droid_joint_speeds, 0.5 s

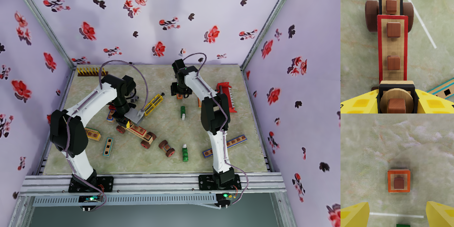R joints 21 132 116 -60 3 15, 477 -132 67, 25 4 -97, 10 -100 -1, 57. L joints -27 107 92 -85 15 96, 260 126 130, -25 -17 -95, -84 53 13, 31. Camera -121 -44 912, 48 -3 -88, -2 -100 2

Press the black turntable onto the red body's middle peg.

[0.00, 0.00, 0.00, 0.00, 0.00, 0.00, 0.39, 0.00, 0.00, -0.03, 0.04, 0.00, 0.00, 1.00]
